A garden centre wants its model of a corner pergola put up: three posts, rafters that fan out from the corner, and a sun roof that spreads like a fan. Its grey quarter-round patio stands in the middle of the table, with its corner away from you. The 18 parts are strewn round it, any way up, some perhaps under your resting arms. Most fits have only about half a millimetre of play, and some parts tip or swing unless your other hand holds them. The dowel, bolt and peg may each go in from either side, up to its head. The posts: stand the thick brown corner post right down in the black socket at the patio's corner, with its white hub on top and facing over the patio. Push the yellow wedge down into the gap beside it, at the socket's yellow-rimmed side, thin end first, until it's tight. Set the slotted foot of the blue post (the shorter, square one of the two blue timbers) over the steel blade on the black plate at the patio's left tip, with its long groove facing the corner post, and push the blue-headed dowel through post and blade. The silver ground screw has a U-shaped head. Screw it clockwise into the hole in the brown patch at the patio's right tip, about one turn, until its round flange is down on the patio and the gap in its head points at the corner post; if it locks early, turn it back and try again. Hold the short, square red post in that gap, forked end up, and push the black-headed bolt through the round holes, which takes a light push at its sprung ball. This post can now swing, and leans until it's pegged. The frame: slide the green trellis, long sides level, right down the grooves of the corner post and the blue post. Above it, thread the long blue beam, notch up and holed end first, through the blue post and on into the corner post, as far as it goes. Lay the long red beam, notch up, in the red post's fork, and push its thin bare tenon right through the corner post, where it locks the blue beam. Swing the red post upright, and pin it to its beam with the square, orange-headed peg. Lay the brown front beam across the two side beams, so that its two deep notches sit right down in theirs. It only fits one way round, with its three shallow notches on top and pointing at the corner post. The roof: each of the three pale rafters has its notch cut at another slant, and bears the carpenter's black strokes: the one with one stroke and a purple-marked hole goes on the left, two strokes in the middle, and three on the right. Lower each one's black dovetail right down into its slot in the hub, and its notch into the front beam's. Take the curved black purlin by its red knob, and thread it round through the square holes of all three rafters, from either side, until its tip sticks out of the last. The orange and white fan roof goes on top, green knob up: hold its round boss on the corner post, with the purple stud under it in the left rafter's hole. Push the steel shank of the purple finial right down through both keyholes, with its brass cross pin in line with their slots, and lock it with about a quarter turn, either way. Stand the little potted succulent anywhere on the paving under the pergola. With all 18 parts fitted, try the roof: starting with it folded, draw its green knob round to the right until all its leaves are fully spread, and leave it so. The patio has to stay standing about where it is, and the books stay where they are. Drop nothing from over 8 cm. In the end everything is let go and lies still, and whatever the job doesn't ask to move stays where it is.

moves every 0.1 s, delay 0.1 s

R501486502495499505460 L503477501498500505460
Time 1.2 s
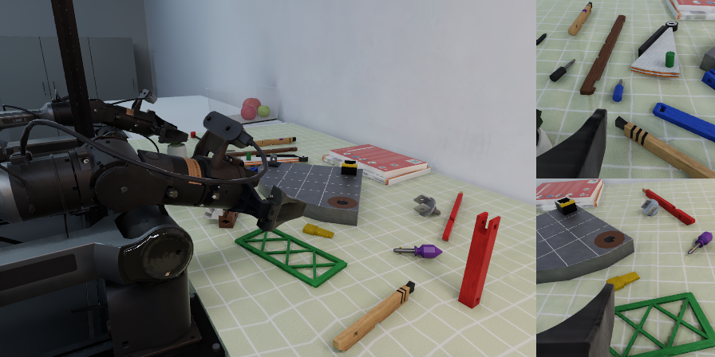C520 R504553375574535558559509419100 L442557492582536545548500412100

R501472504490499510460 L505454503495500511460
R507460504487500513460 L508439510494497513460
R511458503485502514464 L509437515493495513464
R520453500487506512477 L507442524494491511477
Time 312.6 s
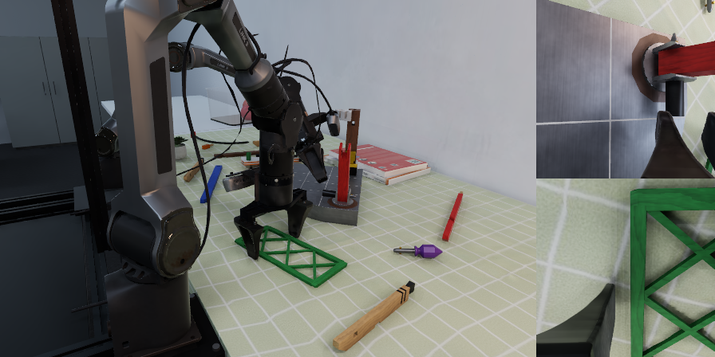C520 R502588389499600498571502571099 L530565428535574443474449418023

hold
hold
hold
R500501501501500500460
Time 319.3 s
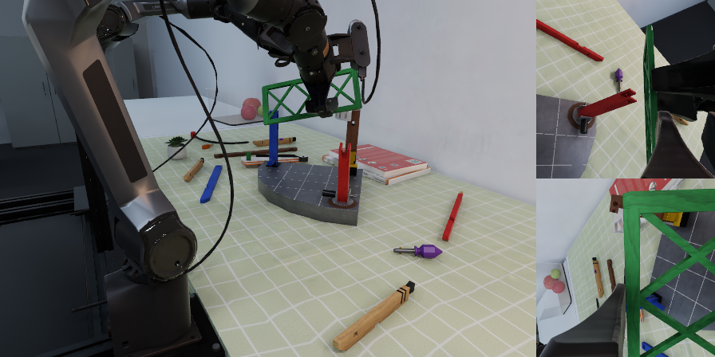C520 R528522430530556578503581441085 L514502438566547442467449421023

R503480499506504499490
R502482499505503498490
R501484499504502497490
R501485499503502497490
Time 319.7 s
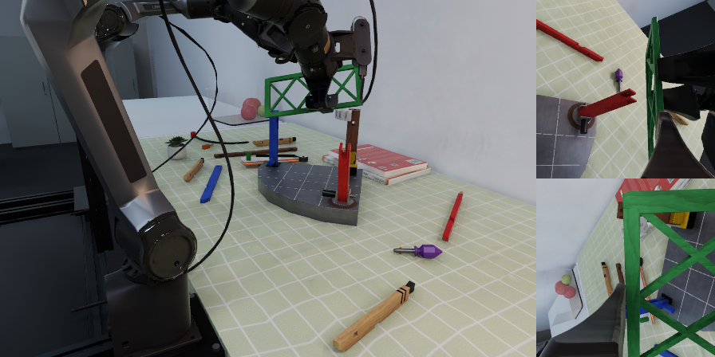C520 R529520430531553579499583444085 L514502438566547442467449421023

R501486499503502497490
R501487499503501498490
R500487499502501497490
R500487499502501497490
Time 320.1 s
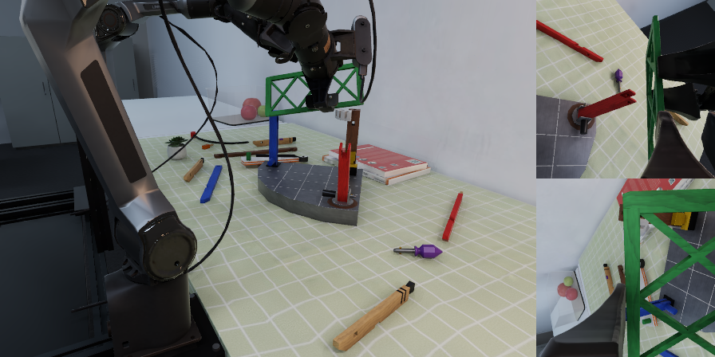C520 R529519430532553579498583445085 L514502438566547442467449421023

R500487499502501497490
R500487500502500497490
R500487500502500497490
R500487500502500497490
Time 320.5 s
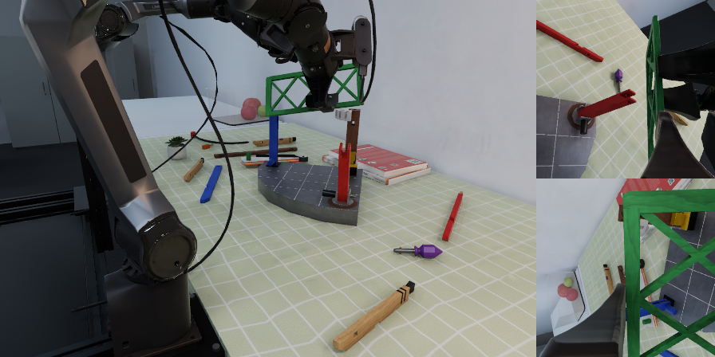C520 R529519430532553579498583445085 L514502438566547442467449421023

R499488499502500497490
R499488499502500497490
R500488499502500497490
R500488499502500497490
R499488499502500497490
R499488499502500497490
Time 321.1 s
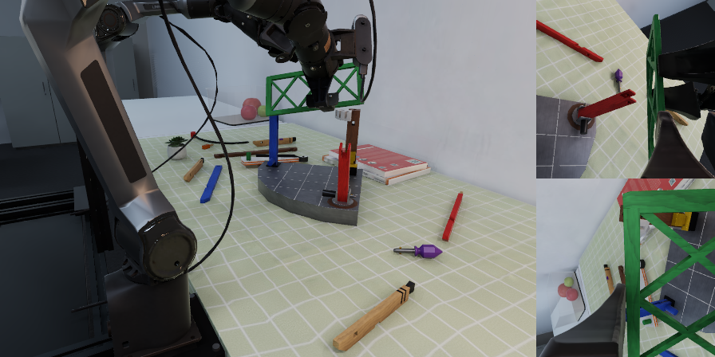C520 R529519430532553579498583445085 L514502438566547442467449421023

R499488499502500497490
R499488499502500497490
R499488499502500497490
R499488499502500497490
R500490500
R500493500
R501496500
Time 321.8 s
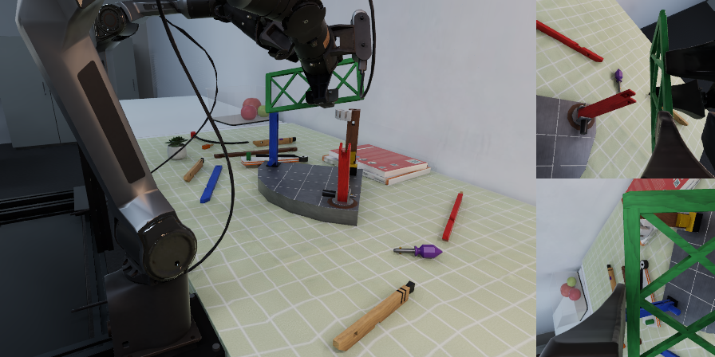C520 R529517430532551579499584446085 L514502438566547442467449421023

R501497500
R501497500
R501497500
R501497500
R500498500
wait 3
L505505495
L509509491499500500500
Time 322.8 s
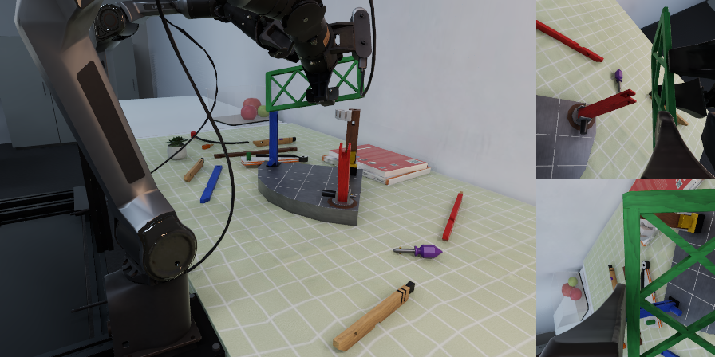C520 R529516430533551580500584446085 L514502437566547442467449421023

L511510490
L510510491499499499500
L509508493
L507507494
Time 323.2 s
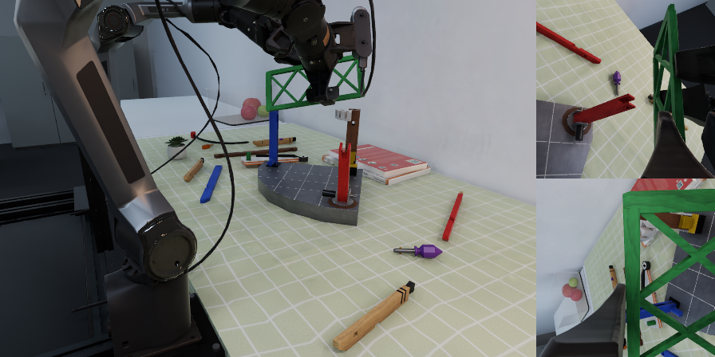C520 R529516430533550580500584446085 L518505434567546442468448421023

L506508495500500500500
L504507496
L504506496
L504505496
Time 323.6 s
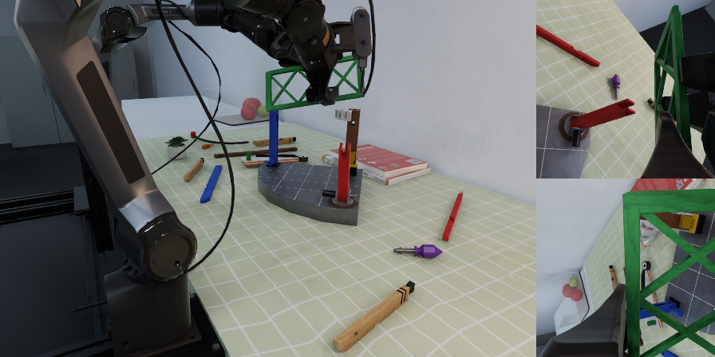C520 R529516430533550580500584446085 L520506432567545442468447422023

L505505496
L503503497
L502501499
hold
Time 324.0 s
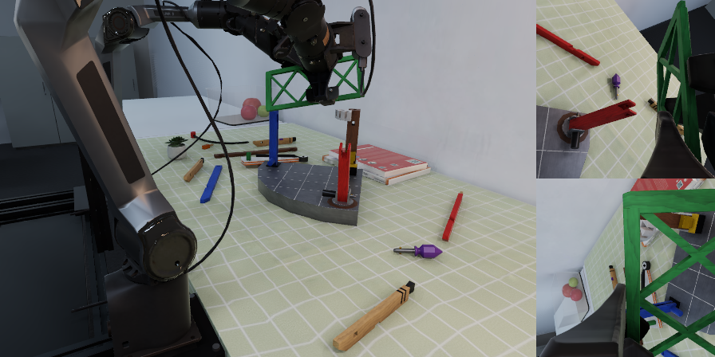C520 R529516430533550580500584446085 L521508431567546442468447422023

hold
hold
L500499500501500499477
L500499500501500499477
L500499500500500499491
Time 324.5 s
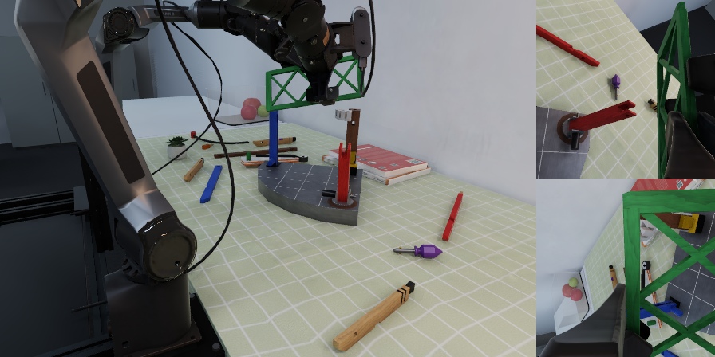C520 R529516430533550580500584446085 L521508431567546442468447422008

L500500501500500500495
L500500501500500500495
L499500501500500500495
hold
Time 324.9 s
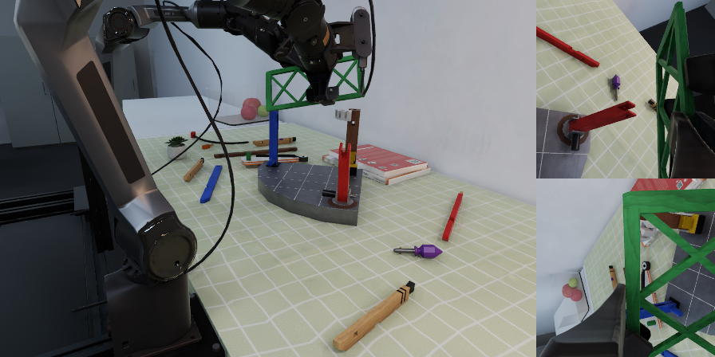C520 R529516430533550580500584446085 L521508431567546442467448421005

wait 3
R500500500500500500515
R500500500500500500515
R500500500500500500512
hold
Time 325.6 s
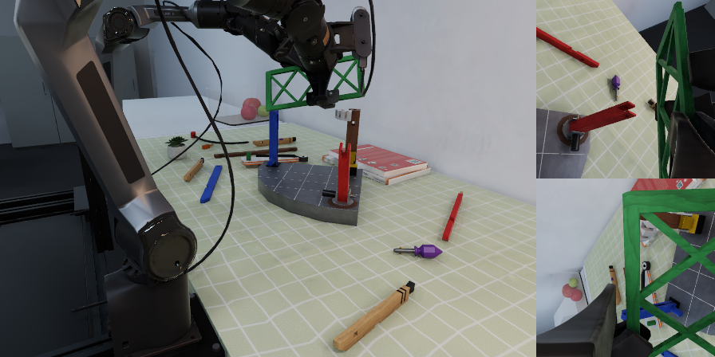C520 R529516430533550580500584446098 L521508431567545441467447422006

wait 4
R497496492 L505499515506500499495
R494492484 L510499529512500498495
R493493483 L510499530513500498495
R493497488498498501500 L510502535516500499495
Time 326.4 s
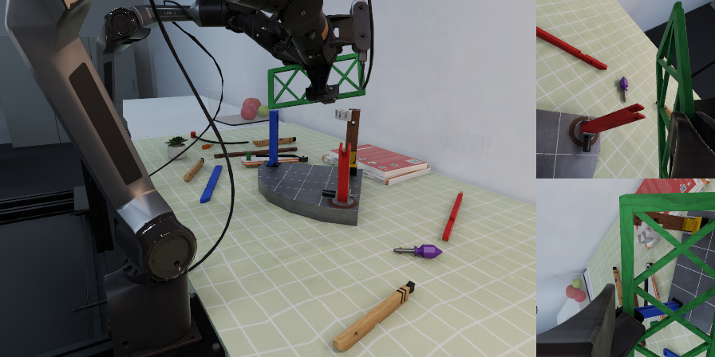C520 R528512427535548580502585448099 L523507435568548444467452419006

R494501493497497501500 L510504538517501499495
R495501495497496501500 L509505538517501500495
R498503511496493498500 L508505541517500500495
R501506527496490494500 L506505542517499501495
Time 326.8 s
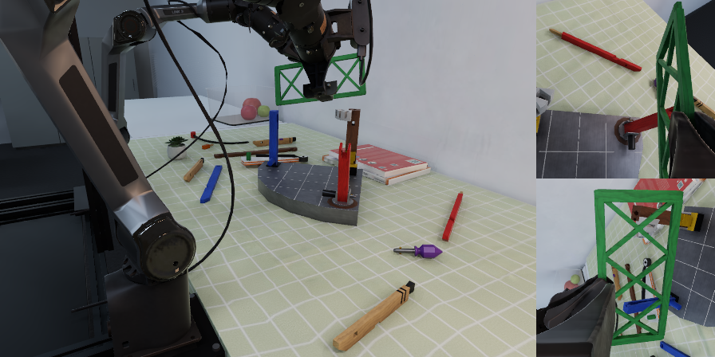C520 R527512425533550580502585447099 L526507445569554452467465413006

R504512538495488493500 L505505543518499502495
R505514530496491495500 L504505532513499502495
R504514530497492495500 L502505532513499502495
R503513531497492494500 L501505533512498503495
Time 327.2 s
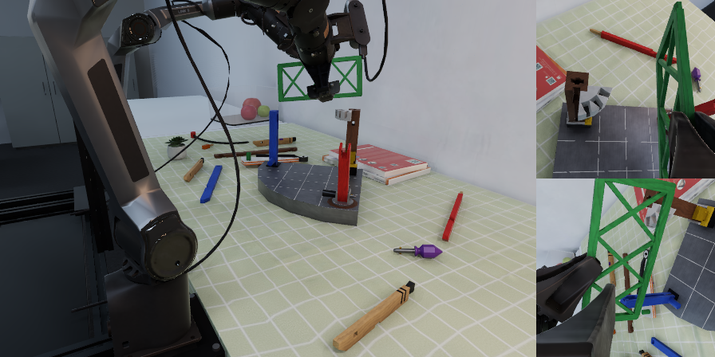C520 R526514435526551582514582444099 L528509459570562463469481407006

R503513532498492494500 L501504534512498503495
R502513528498493496500 L501504531511498503495
R502511521498495497500 L501504524509499502495
R502507513499497498500 L500505519507499502495
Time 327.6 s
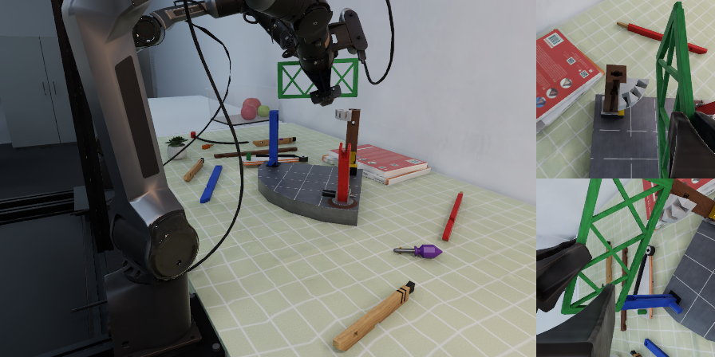C520 R526518444522552583524579444099 L528509468569567472471490405006

R502505506 L500507516506499502495
R502504503 L500507514505499502495
R502504503 L500507513505499502495
R502504502 L500507513505499502495
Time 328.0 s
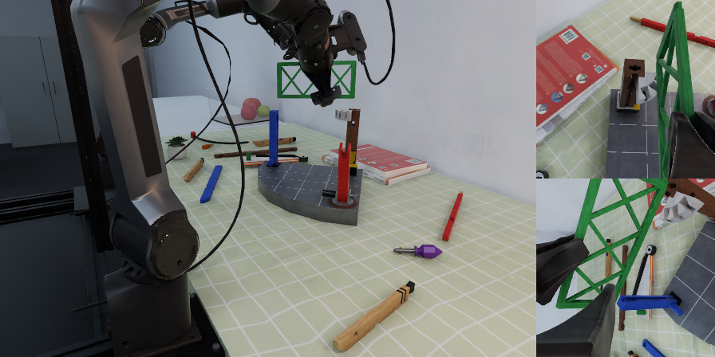C520 R526518446521552583526579444099 L528511472569568476472494404006

R502504502 L500508512504500502495
R502504502 L500508512504500502495
R502504502 L500508510504500502495
R502504502 L500507507503500502495
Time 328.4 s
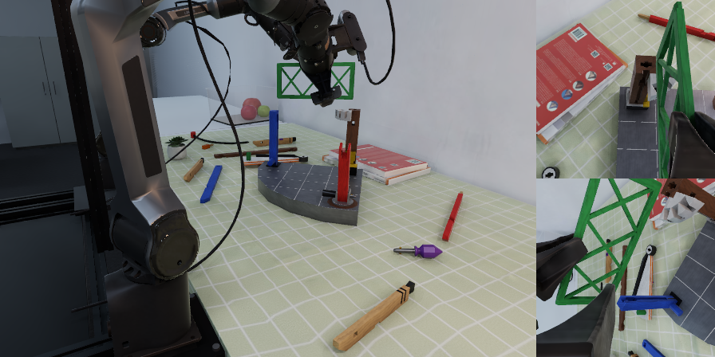C520 R526518446521552583526579444099 L528511475569569478473497404006

R502504502 L500506505
R502502501 L500506504
L500506504
L500506504
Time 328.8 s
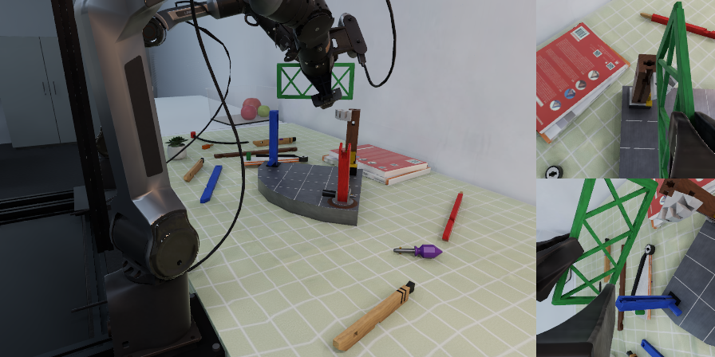C520 R526519446521552583526579444099 L528512475569569479473498404006

L500506504
L500506504
L500505503
L500503502
hold
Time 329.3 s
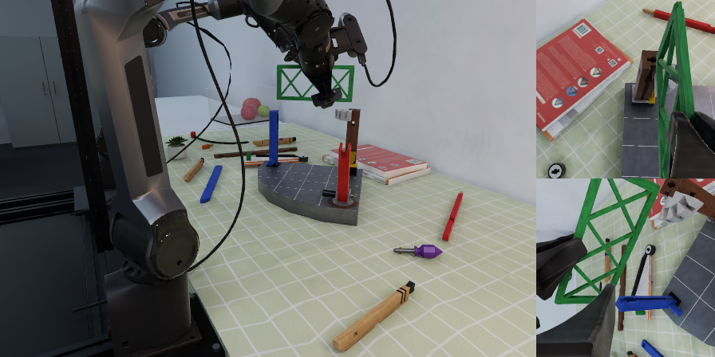C520 R526519447521552583526579444099 L528513476568571480473499404006

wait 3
L500500500
L500502500
L500503501
L500504501
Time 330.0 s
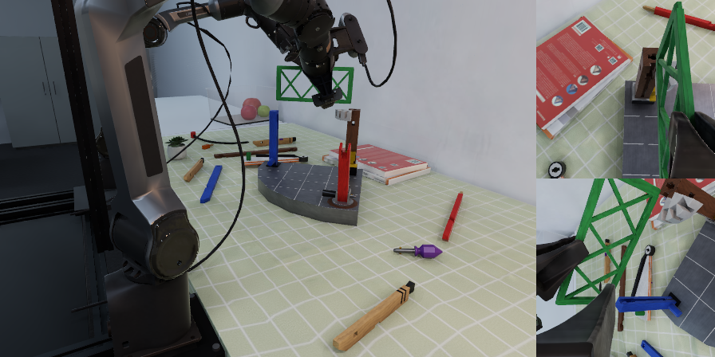C520 R527519446521552583526579444099 L528514476567571480473499404006

L500503501
L501502501
hold
L501496500500499497495
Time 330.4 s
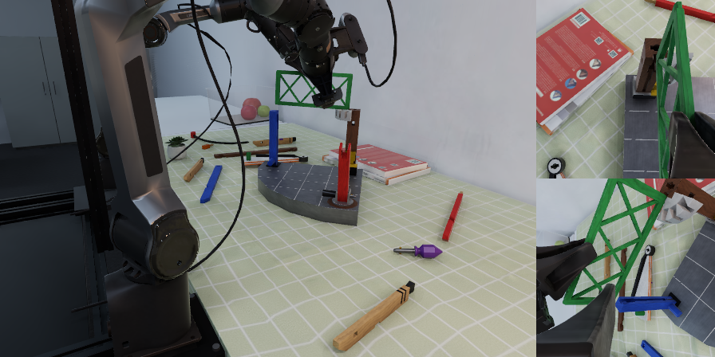C520 R527519446521552583526579444099 L528517477566573480472499404006

L501494499500499497495
L500493499500499497495
L500492499500499497495
L500492499500500497495
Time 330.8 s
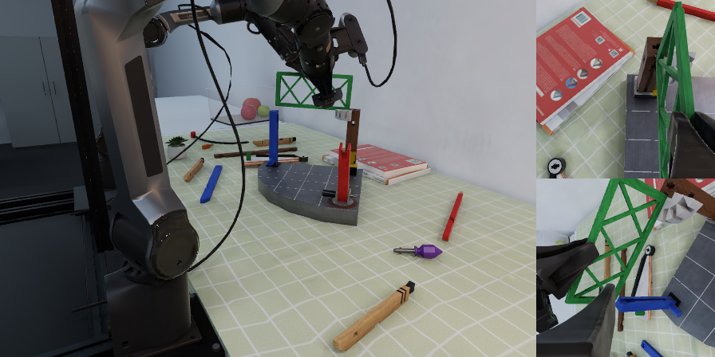C520 R527519446521552583526579444099 L528518477566573481473499404006

L500492499500500497495
L500492499500499497495
L500492499500499497495
L500492499500499497495
L500492499500500497495
L500493499
L500492499500499497495
L500492499499499497495
L500492499499499497495
L499492499
L499492499
L500492499499499497495
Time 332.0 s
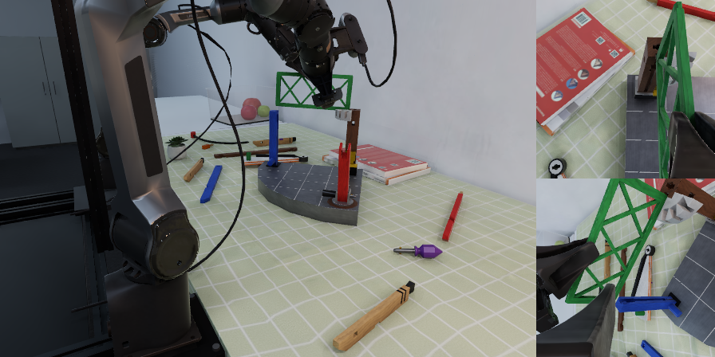C520 R527519446521552583526579444099 L528518477566573481473499404006

L500492498500499497495
L500492499500499497495
L500492499499499497495
L500492499
L500492498
L500492498
L500492498
L500492498
L500492498
L500493498
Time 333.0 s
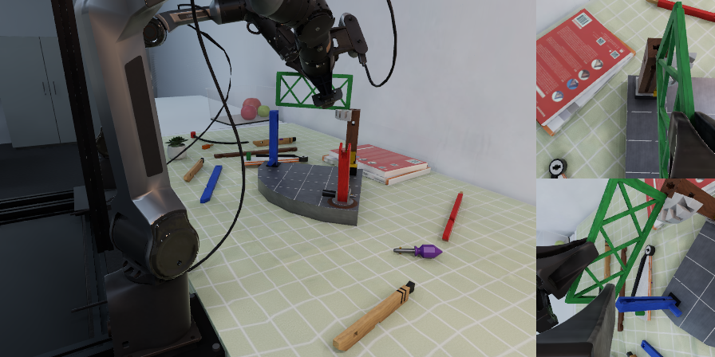C520 R527519446521552583526579444099 L528517477567572481473500404006

L500495499
L500498499
hold
hold
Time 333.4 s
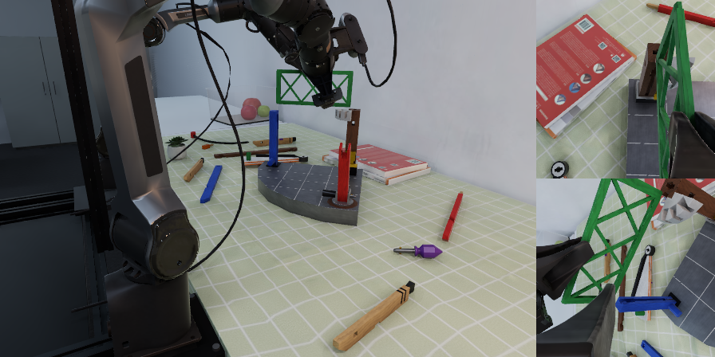C520 R527519446521552583526579444099 L528516477568571481473500404006

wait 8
L500501499
L500503499
L500503499
hold
hold
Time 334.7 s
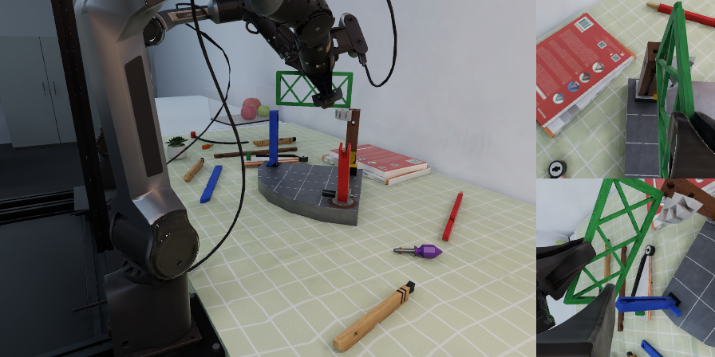C520 R527519446521552583526579444099 L528517477568571481474499403006

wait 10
L500501499
L500503499
L500504499
L500505499
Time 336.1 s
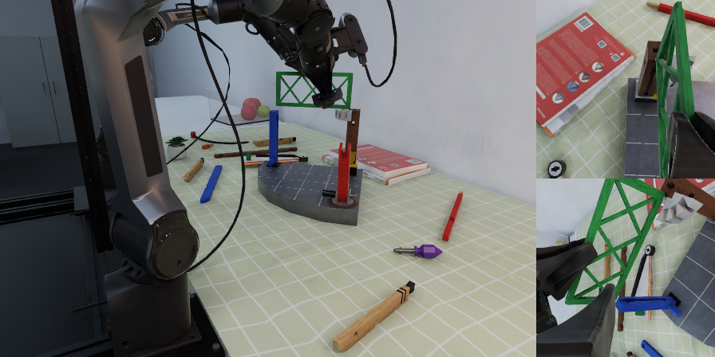C520 R527519446521552583526579444099 L528517477568571481474499403006

L501505499
L501504499500501500495
L501503499
hold
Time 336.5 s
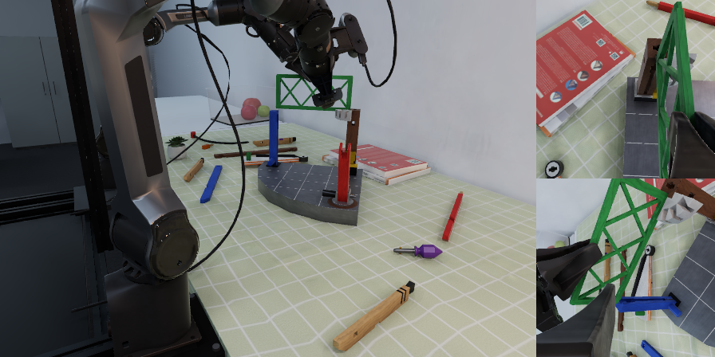C520 R527519446521552583526579444099 L528519477568571481474499403006

hold
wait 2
L500502500
L500503501
L500502501
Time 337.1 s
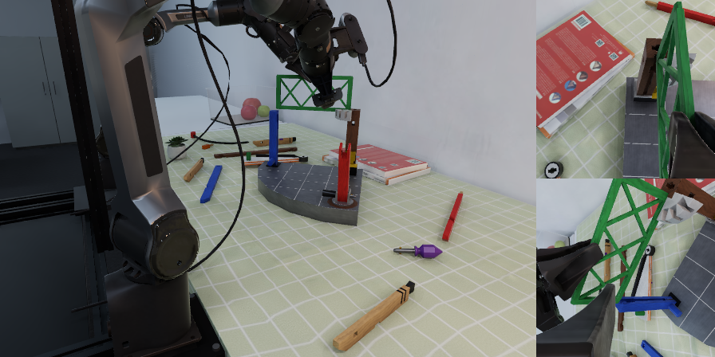C520 R527519446521552583526579444099 L528519477568571481474499404006

L500501500
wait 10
L500502501
L499504501
L500505501
L500504501
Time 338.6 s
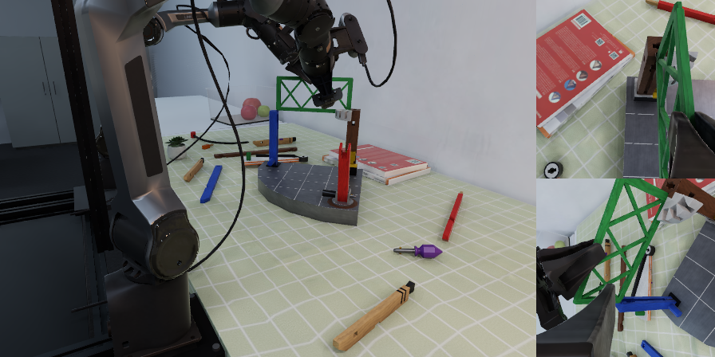C520 R527519446521552583526579444099 L528520477568571481474499404006

L500503501
L500503501
L499503501
L499502501
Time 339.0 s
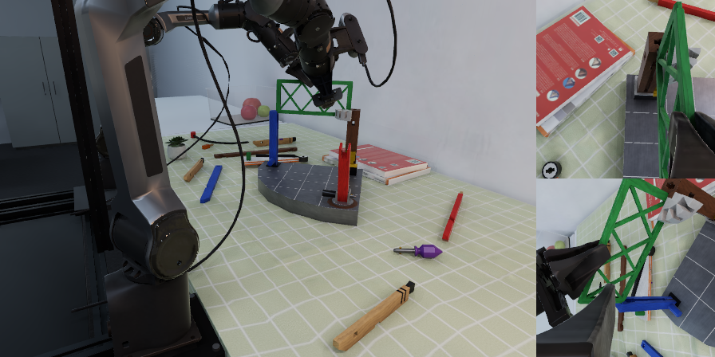C520 R527519446521552583526579444099 L528522477568571480474499404006

hold
hold
hold
hold
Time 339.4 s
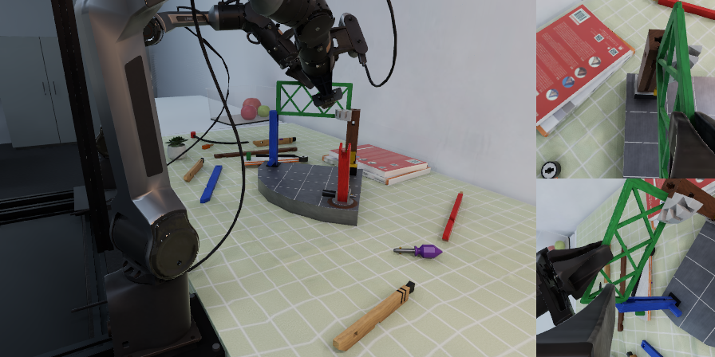C520 R527519446521552583526579444099 L528523477568571480473499404006

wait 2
L500505499
L500511499
L501516500
L501520501
L501520501
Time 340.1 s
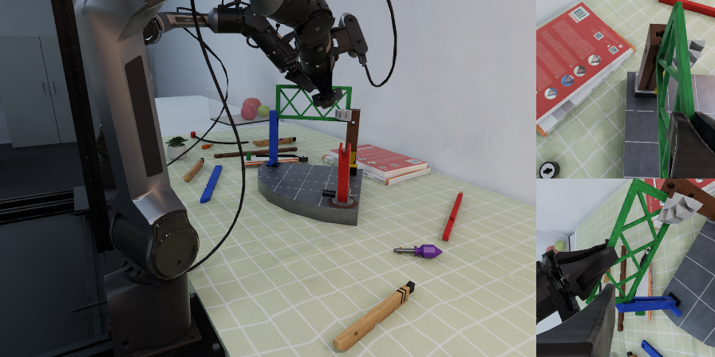C520 R527519446521552583526579444099 L528526477568571480473499404006

L501519500
L502517500
L501515500
L501512500
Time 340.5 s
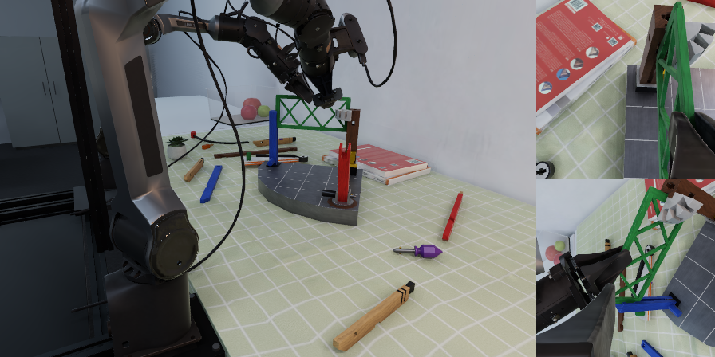C520 R527519446521552583526579444099 L528532477568571480473499404006

L501508500
L502507500
L501508500
L501510500
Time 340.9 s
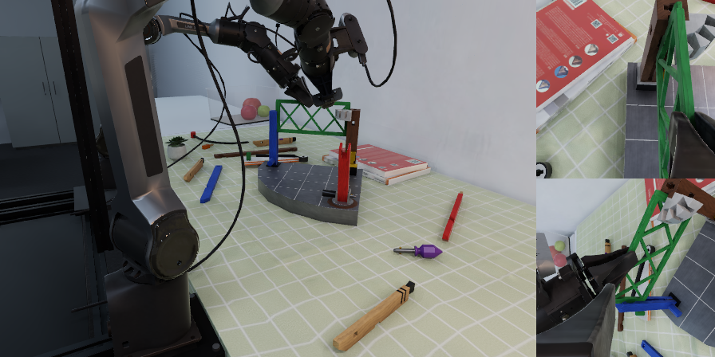C520 R527519446521552583526579444099 L528535477568571480473499404006

L501511500
L502508500
L502505500
L501504500
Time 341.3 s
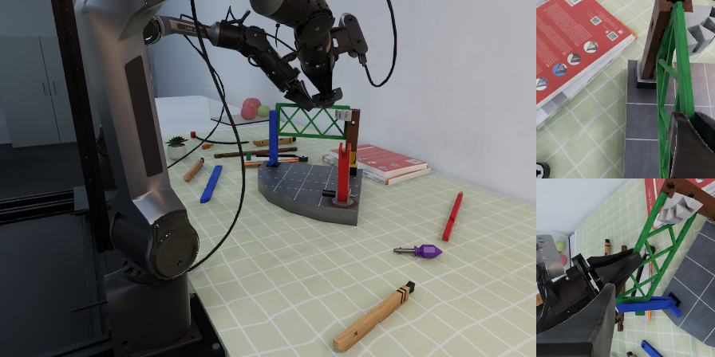C520 R527519446521552583526579444099 L528537477568571480473499404006

L501504500
L501504500
L501503500
L501503500
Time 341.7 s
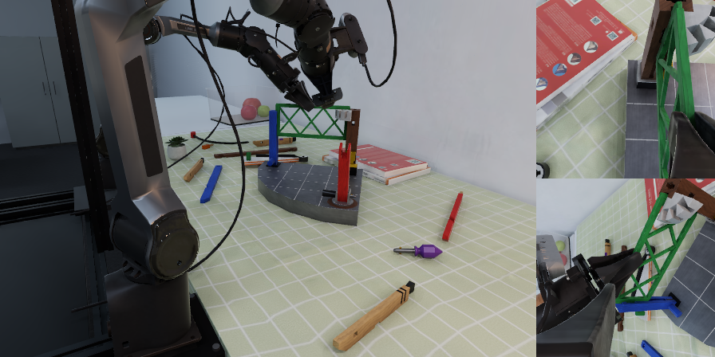C520 R527519446521552583526579444099 L528537477568570480473499404006

L501503500
L501503500
L501503500
L501503500
L501503500
L501503500
L501502500
L501502500
L501502500
L501502500
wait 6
L500506500
L500512500
L500518501
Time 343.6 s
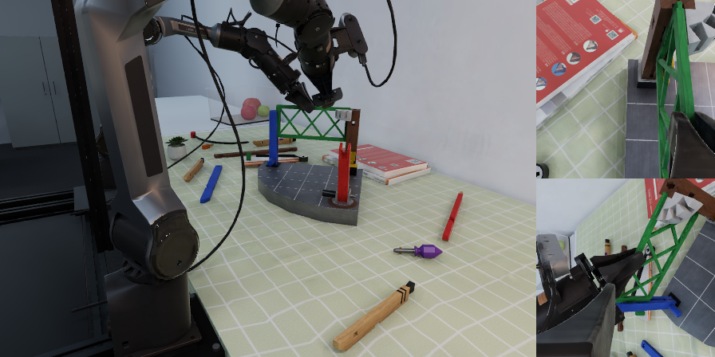C520 R527519446521552583526579444099 L528538477568571480473499404006

L500521501
L500515501
L500513501
L500512501
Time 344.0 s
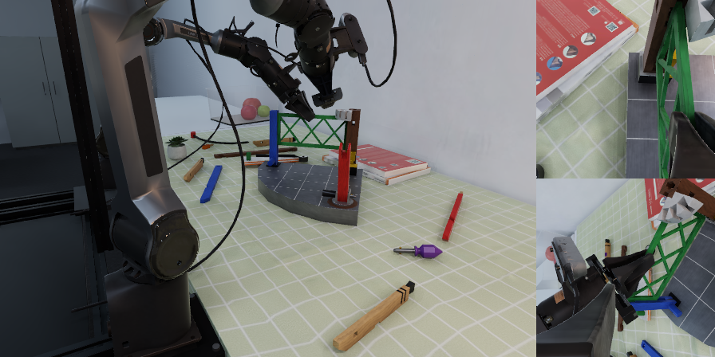C520 R527519446521552583526579444099 L528543477568571480473499404006

L500513501
L500511501
L500511501
L500512501
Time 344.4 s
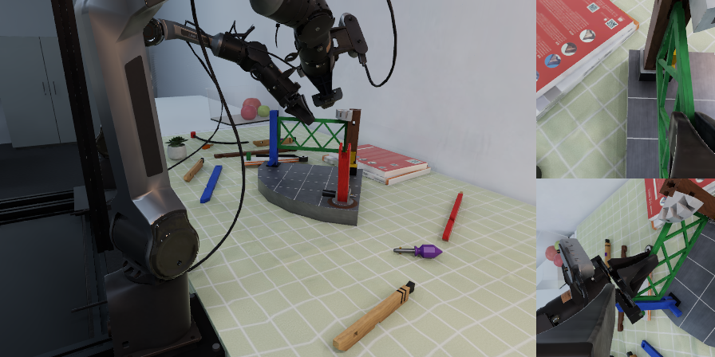C520 R527519446521552583526579444099 L528546477568570480473499404006

L500513501
L500514501
L500512501
L500509501
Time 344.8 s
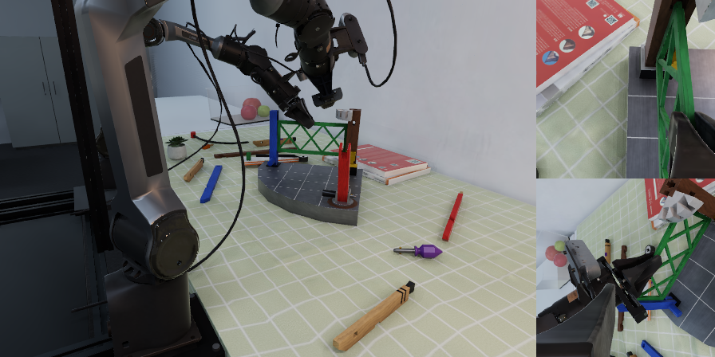C520 R527519446521552583526579444099 L528548477568570480473499404006

L500506501
L500505501
L500505501
L500505501
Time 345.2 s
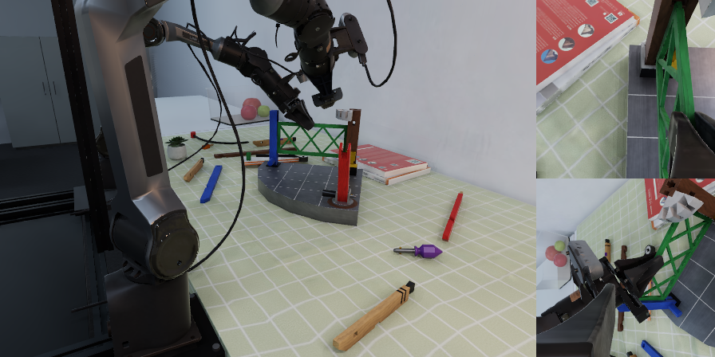C520 R527519446521552583526579444099 L528549477568570480473499404006

L500505501
L500505500
L500504501
L500504501
L500503500
hold
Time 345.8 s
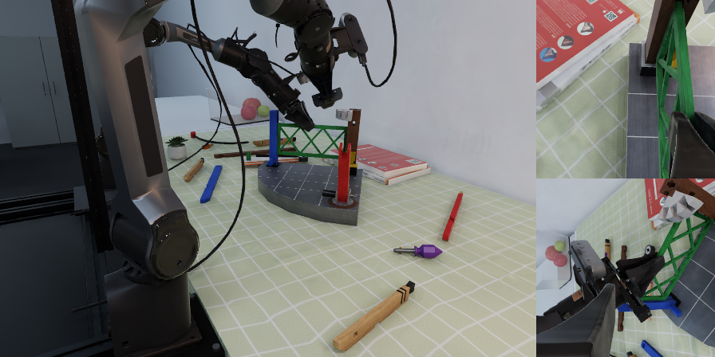C520 R527519446521552583526579444099 L528550477568571480473499404006

hold
hold
hold
hold
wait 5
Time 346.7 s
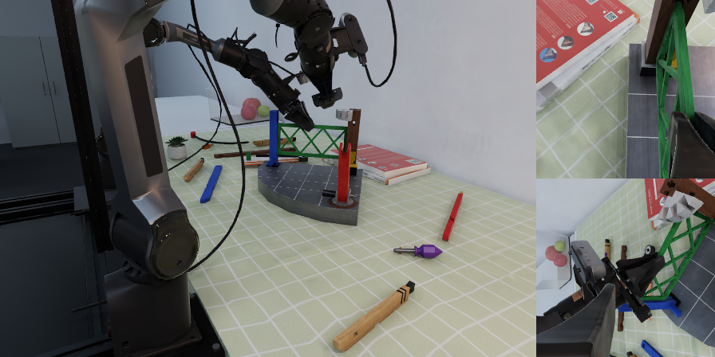C520 R527519446521552583526579444099 L528550477568570480473499404006

R500500500500500500460 L500499501500500500514
R499500500500500500460 L501498501500500499510
R500500500500500500460 L501498501500500499506
R500500500500500500469 L500496500
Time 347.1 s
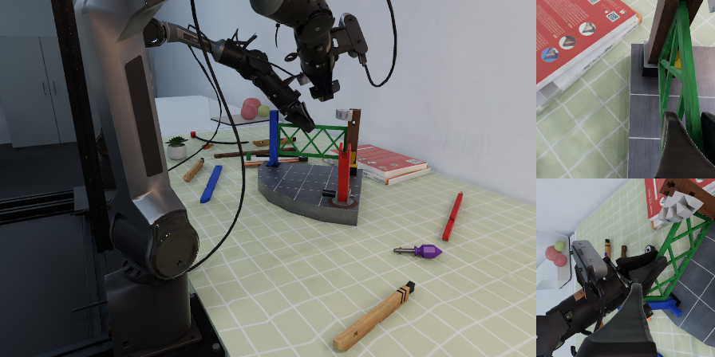C520 R527519446521552583526579444059 L529550477569570481473499404015

R500500500500500500482 L496491501
R499500500500500500494 L493486502
R500500500 L487476503
L482467503
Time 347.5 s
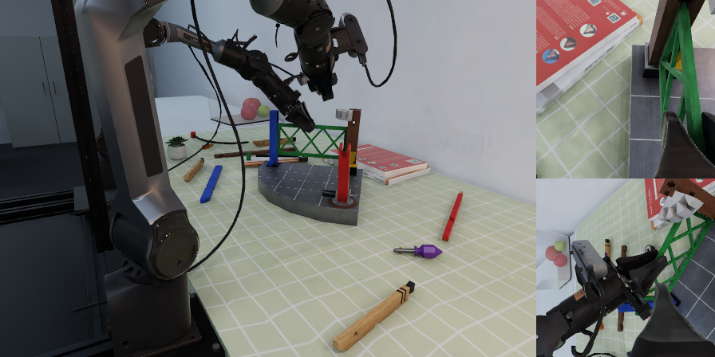C520 R527519446521552583526579444035 L529550477569570481474500404015

R492506508497495499500 L474462508500499501500
R485512516494490497500 L469461514500497501500
R485511514494491497500 L476471512500497502500
R482513514493490497500 L472478514500494502500
